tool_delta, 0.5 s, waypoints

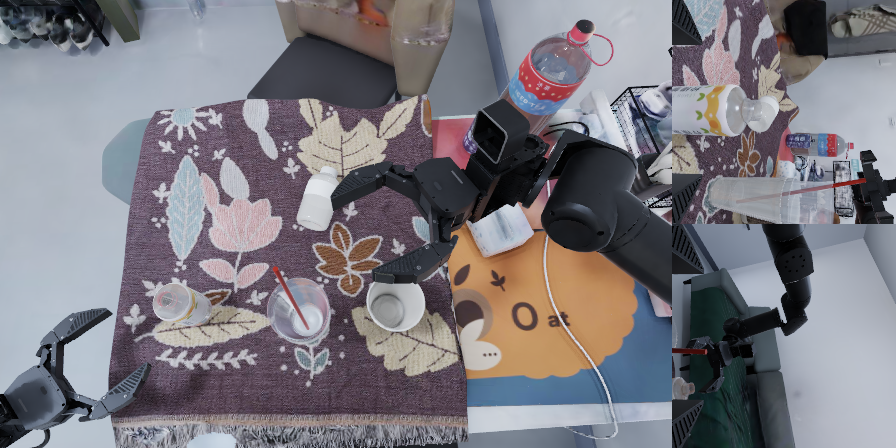R 3 438 130, -90 0 -43, -42 22 88, 108. L -320 637 43, 70 24 67, 69 1 -73, 108. Camera 761, 0 94 33, 100 0 0

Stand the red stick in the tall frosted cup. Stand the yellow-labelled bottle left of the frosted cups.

done
